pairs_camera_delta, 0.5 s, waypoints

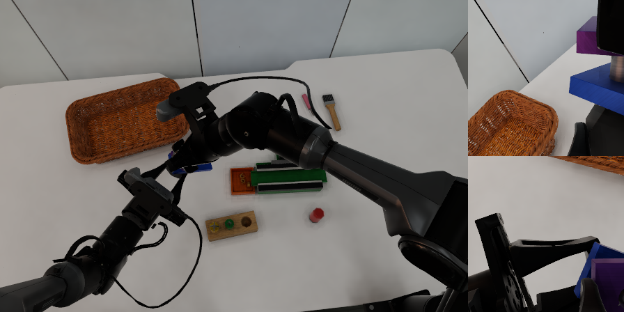R -85 -2 639, -52 23 82, 69 -45 56, 40. L -119 33 697, 44 -65 62, 79 61 9, 34. Camera 846, 0 -38 -92

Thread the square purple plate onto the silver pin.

R: position x=-5 y=+6 z=+11 rotation rx=-0.2 ry=-0.4 rz=+0.2 grip=-40 | L: position x=+0 y=+0 z=+0 grip=-34
